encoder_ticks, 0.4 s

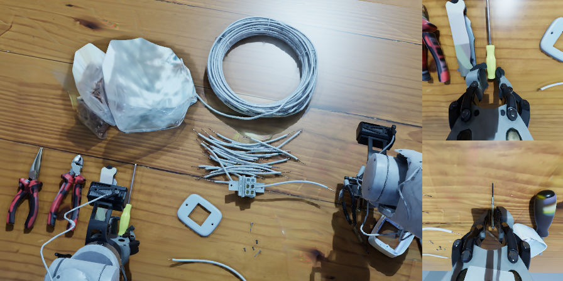R joints 17 -72 -68 -75 69 19 18, 491 -243 12, 21 -1 -98, -6 -100 0, 14. L joints 98 -62 -66 -117 70 31 -57, 329 222 14, 51 0 -86, 0 -100 0, 16. Camera 188 19 1029, 33 6 -94, 16 -99 0
2241,1229,1276,1200,2835,2264,2250,14,3165,1347,1298,719,2840,2405,1399,16

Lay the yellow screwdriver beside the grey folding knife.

2241,1229,1276,1201,2834,2264,2248,0,3162,1345,1301,721,2841,2406,1394,31
